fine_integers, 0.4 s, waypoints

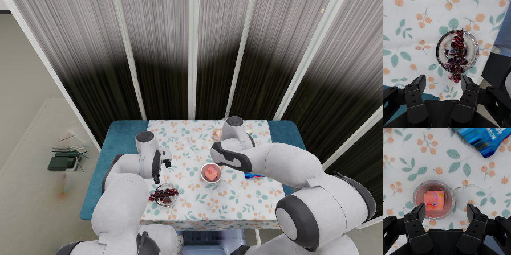R 438 -76 198, 0 0 -100, -65 -76 0, 65. L 318 271 203, -4 -1 -100, -94 -35 4, 56. Camera -102 68 1150, 62 4 -78, 7 -100 1
43828,-7628,19774,29461,-10865,-42,6460,31760,27092,20316,25508,-17774,-422,5560

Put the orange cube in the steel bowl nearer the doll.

43488,-7496,19855,29428,-10969,-51,6455,31753,27091,20325,25488,-17794,-413,5583
